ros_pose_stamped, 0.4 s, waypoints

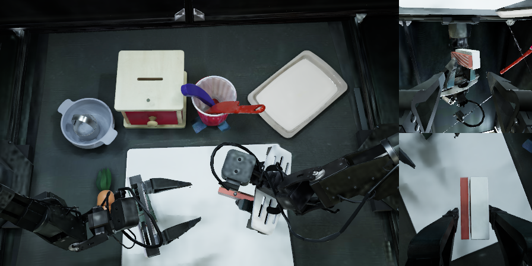R -61 -90 135, 19 48 -86, 93 -36 1, 32. L -78 12 128, 23 -97 -4, 97 23 1, 61. Camera -215 -2 866, 35 -1 -94, -4 -100 0
right_pose: {position: {x: -0.0608, y: -0.0900, z: 0.1349}, orientation: {x: -0.793, y: -0.547, z: -0.222, w: 0.150}}
right_gripper: {position: 0.0319}
left_pose: {position: {x: -0.0782, y: 0.0118, z: 0.1283}, orientation: {x: 0.453, y: 0.563, z: -0.426, w: 0.545}}
left_gripper: {position: 0.0610}

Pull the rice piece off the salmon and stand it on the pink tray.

right_pose: {position: {x: -0.0608, y: -0.0992, z: 0.1392}, orientation: {x: -0.759, y: -0.585, z: -0.227, w: 0.176}}
right_gripper: {position: 0.0212}
left_pose: {position: {x: -0.0830, y: -0.0104, z: 0.1316}, orientation: {x: 0.441, y: 0.558, z: -0.429, w: 0.557}}
